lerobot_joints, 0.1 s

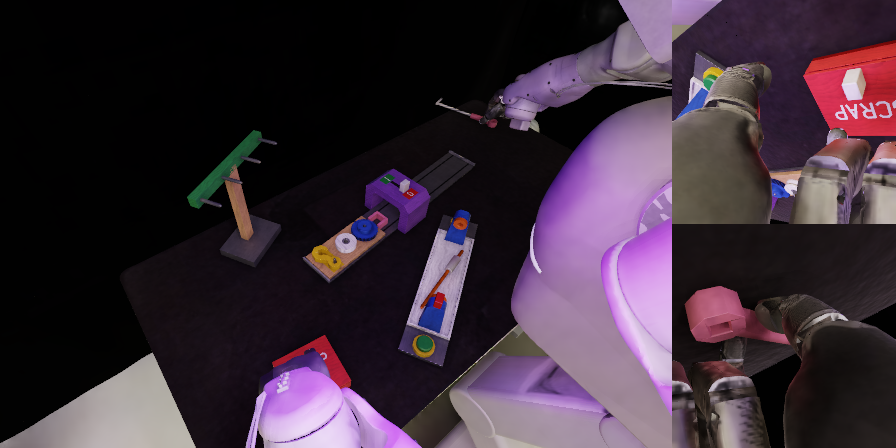R joints 91 -33 -71 41 -1 -23 -20, 582 -500 7, 32 6 -95, -19 98 0, 13, tips -52 -84 193, -47 -102 193, -28 -77 100, -9 -79 93, 10 -87 83. L joints -65 -51 139 118 -124 24 23, 208 418 122, -15 -19 -97, 98 11 -17, 60, tips -58 62 199, -56 132 200, -23 75 103, -3 77 97, 16 85 87. Camera 59 525 703, 52 -42 -75, -63 -78 -1
{"right_j1.pos": 91.1, "right_j2.pos": -32.5, "right_j3.pos": -70.7, "right_j4.pos": 41.5, "right_j5.pos": -1.2, "right_j6.pos": -23.5, "right_j7.pos": -20.3, "right_grip.pos": 14, "right_thumb_x.pos": -52.5, "right_thumb_y.pos": -84.4, "right_thumb_z.pos": 192.8, "right_index_x.pos": -47.1, "right_index_y.pos": -101.8, "right_index_z.pos": 192.5, "right_middle_x.pos": -27.7, "right_middle_y.pos": -76.6, "right_middle_z.pos": 99.7, "right_ring_x.pos": -8.9, "right_ring_y.pos": -79.3, "right_ring_z.pos": 93.3, "right_little_x.pos": 9.6, "right_little_y.pos": -86.7, "right_little_z.pos": 82.9, "left_j1.pos": -64.9, "left_j2.pos": -51.3, "left_j3.pos": 139.1, "left_j4.pos": 117.7, "left_j5.pos": -123.7, "left_j6.pos": 23.9, "left_j7.pos": 23.2, "left_grip.pos": 63, "left_thumb_x.pos": -57.8, "left_thumb_y.pos": 61.9, "left_thumb_z.pos": 199.3, "left_index_x.pos": -55.9, "left_index_y.pos": 132.3, "left_index_z.pos": 200.2, "left_middle_x.pos": -22.6, "left_middle_y.pos": 75.3, "left_middle_z.pos": 102.8, "left_ring_x.pos": -2.9, "left_ring_y.pos": 77.3, "left_ring_z.pos": 97.1, "left_little_x.pos": 15.7, "left_little_y.pos": 84.7, "left_little_z.pos": 87.3}

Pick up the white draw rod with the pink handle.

{"right_j1.pos": 90.9, "right_j2.pos": -32.5, "right_j3.pos": -70.6, "right_j4.pos": 41.0, "right_j5.pos": -1.2, "right_j6.pos": -23.2, "right_j7.pos": -20.2, "right_grip.pos": 0, "right_thumb_x.pos": -52.5, "right_thumb_y.pos": -84.4, "right_thumb_z.pos": 192.8, "right_index_x.pos": -47.1, "right_index_y.pos": -101.8, "right_index_z.pos": 192.5, "right_middle_x.pos": -27.7, "right_middle_y.pos": -76.6, "right_middle_z.pos": 99.7, "right_ring_x.pos": -8.9, "right_ring_y.pos": -79.3, "right_ring_z.pos": 93.3, "right_little_x.pos": 9.5, "right_little_y.pos": -86.9, "right_little_z.pos": 82.8, "left_j1.pos": -64.9, "left_j2.pos": -51.3, "left_j3.pos": 139.1, "left_j4.pos": 117.7, "left_j5.pos": -123.7, "left_j6.pos": 23.9, "left_j7.pos": 23.2, "left_grip.pos": 65, "left_thumb_x.pos": -57.6, "left_thumb_y.pos": 62.3, "left_thumb_z.pos": 199.3, "left_index_x.pos": -55.5, "left_index_y.pos": 131.5, "left_index_z.pos": 200.1, "left_middle_x.pos": -22.6, "left_middle_y.pos": 75.3, "left_middle_z.pos": 102.8, "left_ring_x.pos": -2.9, "left_ring_y.pos": 77.3, "left_ring_z.pos": 97.1, "left_little_x.pos": 15.6, "left_little_y.pos": 84.8, "left_little_z.pos": 87.2}
